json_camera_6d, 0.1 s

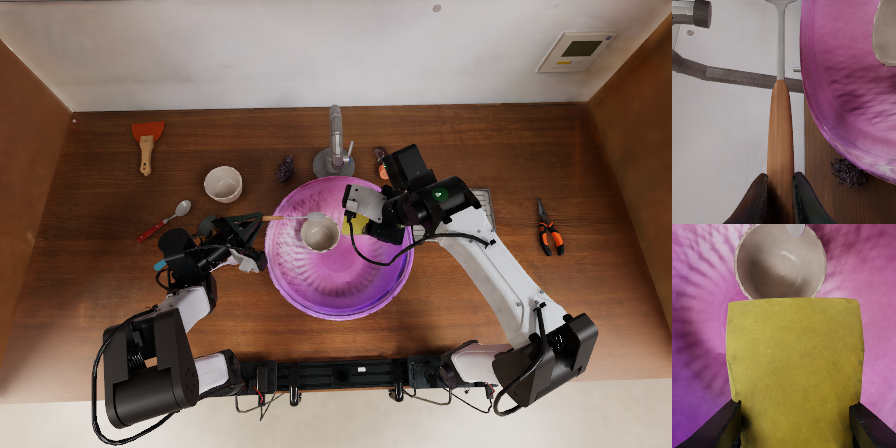R 70 -4 754, -41 15 90, 24 -93 27, 43. L -174 -12 808, 70 -59 39, 3 57 82, 12. Camera 915, 1 -36 -93
{"right": {"position": [0.070, -0.004, 0.754], "rotation": [-0.879, -0.325, -0.348, 0.240, -0.934, 0.266], "gripper": 0.043}, "left": {"position": [-0.174, -0.012, 0.808], "rotation": [0.710, 0.565, -0.421, 0.031, 0.573, 0.819], "gripper": 0.012}}

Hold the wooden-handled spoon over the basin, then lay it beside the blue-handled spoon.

{"right": {"position": [0.074, 0.009, 0.793], "rotation": [-0.942, -0.106, -0.317, 0.006, -0.954, 0.301], "gripper": 0.033}, "left": {"position": [-0.182, -0.016, 0.806], "rotation": [0.730, 0.539, -0.419, 0.050, 0.571, 0.820], "gripper": 0.000}}
